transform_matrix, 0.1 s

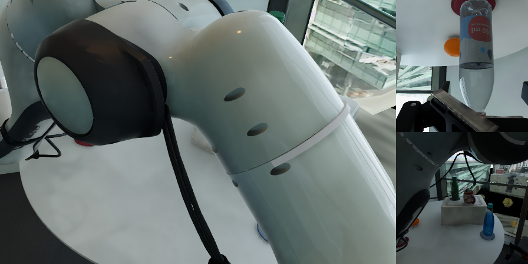R 664 415 171, 74 -46 -50, 53 85 0, 88. Camera -123 217 702, 77 -14 -62, -12 -99 8
matrix: -0.427 0.525 0.736 0.664 0.260 0.851 -0.456 0.415 -0.866 -0.003 -0.500 0.171; gripper: 0.088

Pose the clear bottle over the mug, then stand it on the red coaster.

matrix: -0.425 0.530 0.733 0.659 0.265 0.848 -0.459 0.412 -0.865 -0.001 -0.501 0.173
